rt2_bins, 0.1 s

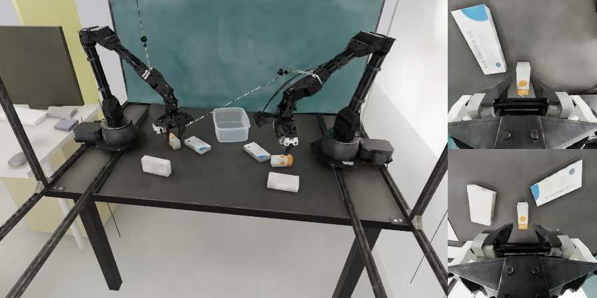R -75 -232 78, 0 0 -100, 97 25 0, 47. L 11 217 32, -1 -2 -100, -68 74 -1, 47. Camera -985 -125 665, 83 11 -55, 13 -99 0

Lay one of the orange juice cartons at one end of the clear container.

0 128 128 128 128 128 128 67 128 128 128 128 128 128 69
